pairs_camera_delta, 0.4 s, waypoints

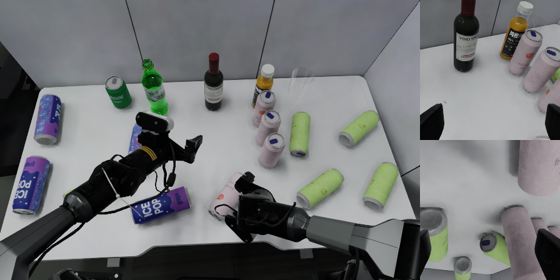R 140 144 757, 28 3 96, -71 -67 23, 88. L -68 -13 717, 48 -39 78, 87 31 -38, 87. Camera 870, 0 -46 -89

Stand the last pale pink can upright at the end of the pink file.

R: position x=-76 y=+10 z=+27 rotation rx=-3.0 ry=+0.5 rz=-6.4 grip=+1 | L: position x=-78 y=-3 z=-15 rotation rx=-11.5 ry=-7.4 rz=-4.2 grip=+1
